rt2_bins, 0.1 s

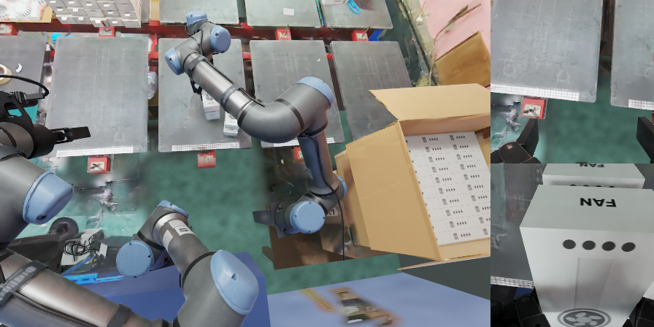R 602 -43 116, -50 -1 -87, 2 -100 0, 68. L 373 363 409, 45 -2 -89, 0 -100 2, 88. Camera 79 3 986, 21 -15 -97, -22 -97 11

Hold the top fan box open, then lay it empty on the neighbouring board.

0 128 128 129 128 128 128 174 128 128 128 128 128 128 0
